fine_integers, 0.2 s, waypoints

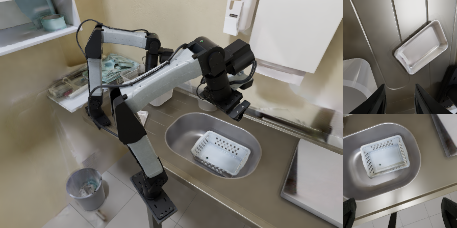R 270 -322 320, 48 0 -88, -2 -100 -1, 98. L 247 134 154, -17 -1 -99, -98 -14 17, 35. Camera -180 -632 733, 46 61 -64, 81 -59 1
26993,-32246,31957,-30438,263,-7703,9820,24713,13401,15448,22812,-19738,-1798,3549

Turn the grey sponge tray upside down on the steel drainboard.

26993,-32245,31958,-30437,263,-7704,9820,23133,11467,12681,19978,-21879,-3471,3419
